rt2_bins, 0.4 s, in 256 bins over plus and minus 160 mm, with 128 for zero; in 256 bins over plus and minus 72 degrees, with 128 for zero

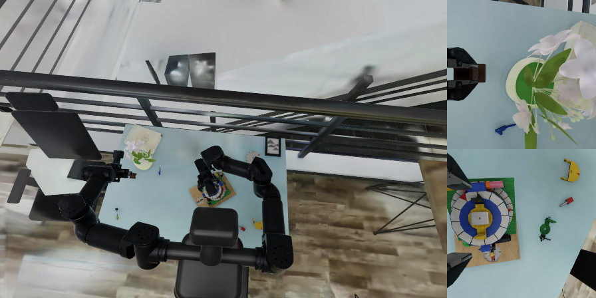R 319 56 207, -21 -17 -96, -49 87 -5, 85. L 373 571 130, 25 -5 -97, 1 -100 5, 16. Camera 72 -22 1427, 37 1 -93, 8 -100 2

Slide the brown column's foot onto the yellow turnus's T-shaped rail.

0 151 98 133 151 156 82 48 127 49 161 124 126 111 255
